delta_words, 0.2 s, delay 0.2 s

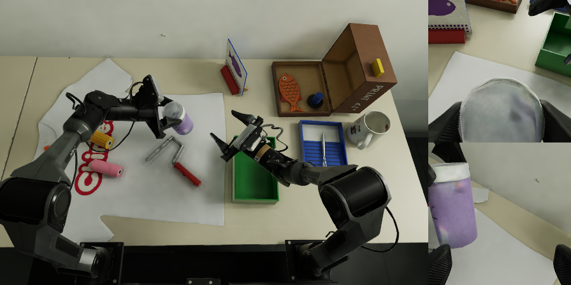R 52 723 363, -72 14 68, 67 -14 73, 89. L -99 692 387, 73 62 30, 38 0 -92, 63. Camera 874, 3 92 39, 100 -3 0

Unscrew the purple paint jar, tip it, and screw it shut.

R left 44 down 13 near 9 ccw 8 tipright 1 open 1 L right 0 tipaway 0 close 16
